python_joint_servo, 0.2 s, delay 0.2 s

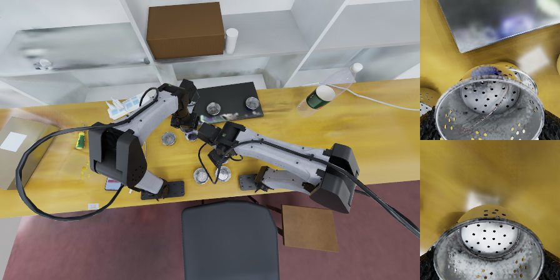R joints 54 78 53 -65 0 20, 121 -59 94, -1 0 -100, 55 -84 0, 74. L joints -26 100 74 -63 0 -12, 282 95 91, 0 0 -100, -25 -97 0, 74. Camera 0 0 700, 32 -1 -95, -9 -100 -2
right.servo_j([0.948, 1.359, 0.923, -1.139, -0.008, 0.357])
right.gripper.move(0.074)
left.servo_j([-0.447, 1.748, 1.288, -1.104, -0.001, -0.204])
left.gripper.move(0.074)

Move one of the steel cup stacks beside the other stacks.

right.servo_j([1.144, 1.268, 0.893, -1.208, 0.000, 0.467])
right.gripper.move(0.068)
left.servo_j([-0.423, 2.007, 1.626, -1.194, -0.003, -0.190])
left.gripper.move(0.067)
